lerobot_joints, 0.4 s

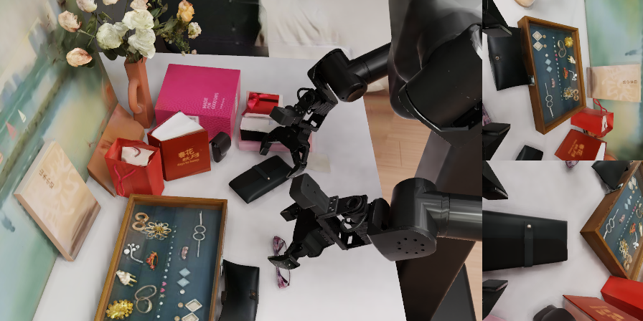R joints 27 -26 25 -113 4 35 18, 269 -98 30, 44 46 -77, 72 -69 0, 102. L joints 61 12 3 -141 9 29 1, 244 228 168, 78 -11 -62, -13 -99 1, 107. Camera 216 835 1035, 10 -68 -72, -99 -15 0
{"right_j1.pos": 27.1, "right_j2.pos": -26.0, "right_j3.pos": 25.5, "right_j4.pos": -113.1, "right_j5.pos": 4.2, "right_j6.pos": 35.4, "right_j7.pos": 17.7, "right_grip.pos": 95, "left_j1.pos": 61.2, "left_j2.pos": 11.9, "left_j3.pos": 2.9, "left_j4.pos": -141.4, "left_j5.pos": 9.2, "left_j6.pos": 28.5, "left_j7.pos": 0.6, "left_grip.pos": 100}

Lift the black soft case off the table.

{"right_j1.pos": 23.4, "right_j2.pos": -23.3, "right_j3.pos": 27.5, "right_j4.pos": -106.6, "right_j5.pos": 4.9, "right_j6.pos": 32.8, "right_j7.pos": 17.1, "right_grip.pos": 58, "left_j1.pos": 61.4, "left_j2.pos": 15.1, "left_j3.pos": 2.3, "left_j4.pos": -141.1, "left_j5.pos": 11.8, "left_j6.pos": 27.9, "left_j7.pos": 3.3, "left_grip.pos": 100}
